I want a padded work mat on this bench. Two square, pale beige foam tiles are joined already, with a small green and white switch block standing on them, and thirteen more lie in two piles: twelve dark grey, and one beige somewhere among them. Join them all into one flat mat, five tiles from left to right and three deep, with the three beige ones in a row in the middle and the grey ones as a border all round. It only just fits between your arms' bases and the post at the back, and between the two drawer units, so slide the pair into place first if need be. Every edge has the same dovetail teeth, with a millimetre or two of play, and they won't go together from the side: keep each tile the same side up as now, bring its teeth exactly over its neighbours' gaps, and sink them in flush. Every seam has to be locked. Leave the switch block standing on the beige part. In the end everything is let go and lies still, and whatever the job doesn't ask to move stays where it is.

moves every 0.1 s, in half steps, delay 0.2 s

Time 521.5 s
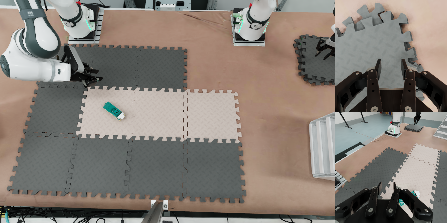C571 R420708368557576533550501413042e368591447 L708738411495599490413501550042e642588462

L577500547504490500500
L581500552504490500500
L568500542504492499500
L576500550504492499500
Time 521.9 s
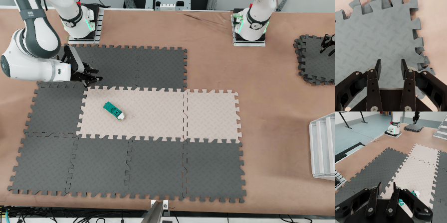C571 R420708368557576533550501413042e368591447 L716738417495599489411501545042e644589458

L579500557504490499500
L566500547504494500500
L573500555504492500500
L579500557504490500500
